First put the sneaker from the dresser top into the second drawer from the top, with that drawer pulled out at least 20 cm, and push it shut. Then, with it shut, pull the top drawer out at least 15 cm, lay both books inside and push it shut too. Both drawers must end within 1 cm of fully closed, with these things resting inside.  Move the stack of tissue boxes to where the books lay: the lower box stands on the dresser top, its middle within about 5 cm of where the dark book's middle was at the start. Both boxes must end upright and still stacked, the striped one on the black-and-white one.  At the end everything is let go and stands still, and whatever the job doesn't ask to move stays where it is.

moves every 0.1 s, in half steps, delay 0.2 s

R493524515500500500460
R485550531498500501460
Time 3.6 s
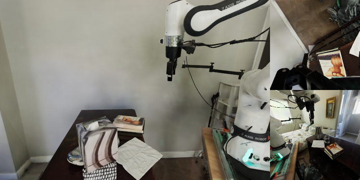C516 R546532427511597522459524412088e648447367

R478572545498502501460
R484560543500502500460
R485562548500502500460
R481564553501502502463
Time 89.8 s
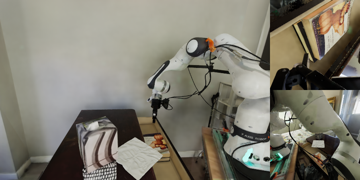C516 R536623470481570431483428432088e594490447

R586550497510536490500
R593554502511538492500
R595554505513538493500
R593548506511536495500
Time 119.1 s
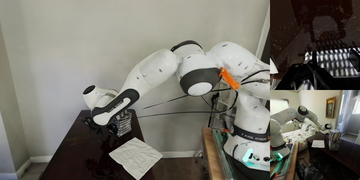C516 R465623435527590536426495567062e545508368

R553510553488498504500
R554510555488498504500
R538508539491498504500
R525506524494498505500
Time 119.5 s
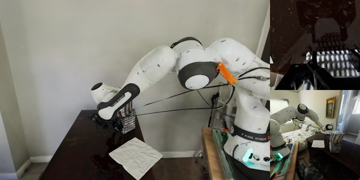C516 R473623443528591531427499569062e546504371

R493496493497498507500
R471490469500498507500
R468490469502498506500
R453462455509498506500
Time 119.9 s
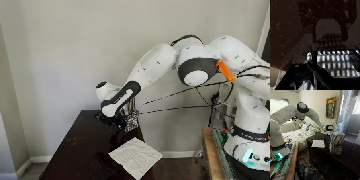C516 R476623446528592529428501569062e546502373

R441436449517500507500
R451442464518502504500
R470458482514502502500
R488480504510502500500e501500494
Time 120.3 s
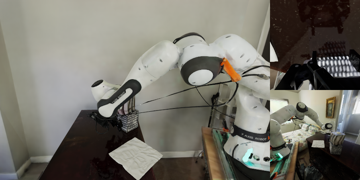C516 R470618438525592531427497568062e547501369

R497492520507502500500
R498496521
R496498515
R494498509
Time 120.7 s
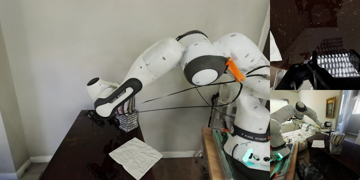C516 R468614436525590535427494568062e548500366

R494500505
R494500502
R496502498
R497504500
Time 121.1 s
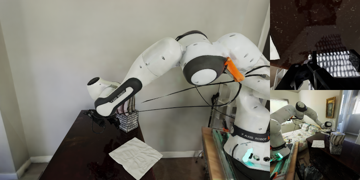C516 R467614437525590535428493569062e548500367

R499504498
R500504500
R500504500
hold
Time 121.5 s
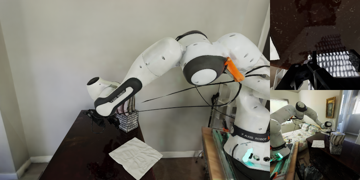C516 R467614437525590535428493569062e548500367

hold
hold
hold
hold
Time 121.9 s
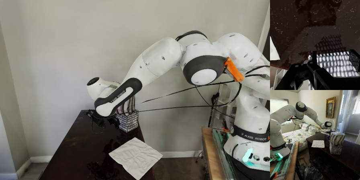C516 R467614437525590535428493569062e548500367

hold
hold
hold
hold
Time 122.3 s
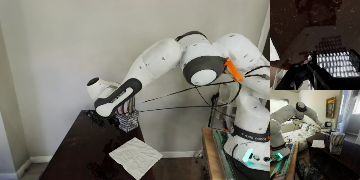C516 R467614437525590536428493569062e548500367

done
